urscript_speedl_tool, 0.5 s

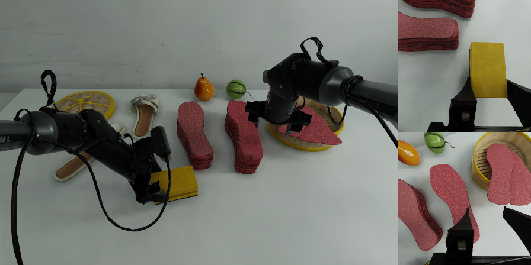R 195 392 463, 16 89 43, 93 0 -36, 71. L -82 455 320, 47 87 12, 27 -2 -96, 61. Camera 512, 1 67 74, 100 -1 0

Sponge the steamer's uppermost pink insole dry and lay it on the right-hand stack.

speedl(in_tool([0.043, 0.037, 0.045, -0.29, -0.02, 0.23]), a=5) # right
rq_move(73) # right
speedl(in_tool([0.000, 0.000, 0.000, 0.00, 0.00, 0.00]), a=5) # left
rq_move(130) # left
